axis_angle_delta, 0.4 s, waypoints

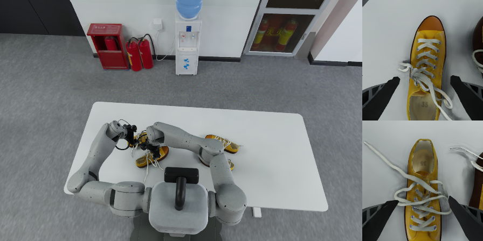R 340 199 88, -13 20 -97, 86 51 0, 82. L 459 306 86, 33 -36 -88, -84 -53 -10, 82. Camera -144 -1 1321, 52 2 -86, 6 -100 2

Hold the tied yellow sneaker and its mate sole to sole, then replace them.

right position: -0.6 1.1 -7.1; rotation: -0.67 -0.73 0.11 0.2
left position: 0.7 -1.2 -7.0; rotation: -0.32 0.66 -0.68 7.8
